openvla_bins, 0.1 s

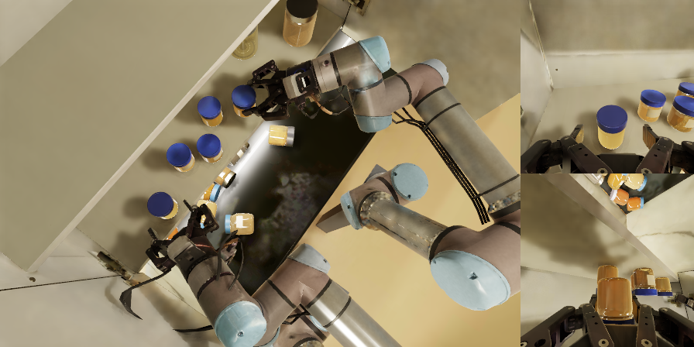R -37 -169 779, -92 26 28, 19 95 -24, 53. L -198 93 727, -57 -51 64, 76 -63 16, 88. Camera 1420, 0 -25 -97

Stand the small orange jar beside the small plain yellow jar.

128 128 128 128 128 128 36 128 128 128 128 128 128 255
